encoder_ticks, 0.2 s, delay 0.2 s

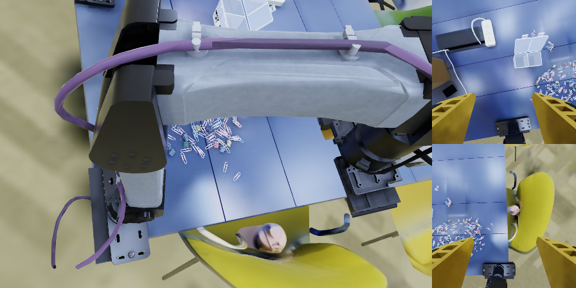R joints -13 77 96 -83 -6 -11, 276 -353 304, 46 1 -89, 0 -100 -2, 93. L joints 3 74 89 -79 5 12, 274 309 283, 44 -6 -90, -17 -99 -1, 86. Camera -91 -434 626, 43 34 -84, 90 -22 38
1903,2929,3146,1108,1974,1927,93,2082,2895,3065,1147,2105,2181,86

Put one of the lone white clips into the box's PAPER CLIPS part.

1903,2929,3146,1108,1974,1927,93,1956,2844,2968,1239,2097,2152,75
